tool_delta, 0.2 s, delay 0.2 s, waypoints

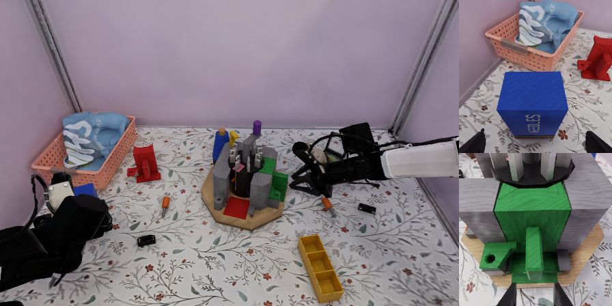R 171 581 562, -81 53 27, 31 -1 95, 32. L -341 541 431, -33 42 85, 93 0 36, 90. Camera 679, 0 65 76, 100 0 0

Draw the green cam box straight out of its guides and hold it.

R509500501503503500501 L500500500500501499501
